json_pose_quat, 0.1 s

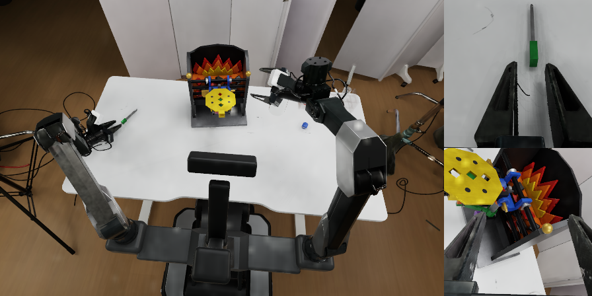R 411 -88 325, 46 84 -28, 80 -26 54, 75. L 417 472 26, 83 -42 -37, -46 -89 -1, 26. Camera -163 -15 902, 50 3 -87, 8 -100 1
{"right": {"position": [0.411, -0.088, 0.325], "rotation": [0.140, -0.536, -0.592, -0.585], "gripper": 0.075}, "left": {"position": [0.417, 0.472, 0.026], "rotation": [0.127, 0.803, -0.197, 0.548], "gripper": 0.026}}

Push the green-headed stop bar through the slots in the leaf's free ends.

{"right": {"gripper": 0.076}, "left": {"position": [0.416, 0.471, 0.024], "rotation": [0.131, 0.806, -0.192, 0.544], "gripper": 0.025}}
